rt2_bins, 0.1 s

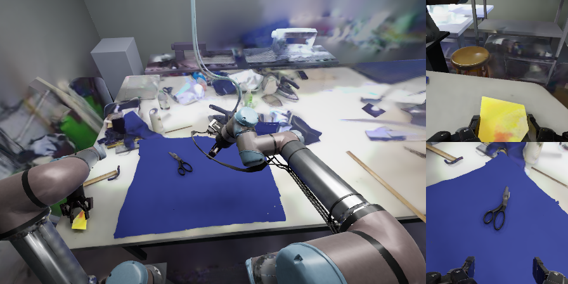R 466 -19 281, 27 38 -88, 81 -58 0, 75. L 296 664 31, -77 -14 -62, -17 98 0, 62. Camera -103 14 969, 67 -4 -74, -8 -100 -2

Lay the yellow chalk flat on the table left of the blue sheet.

0 128 128 128 128 128 128 38 128 128 128 128 128 128 189
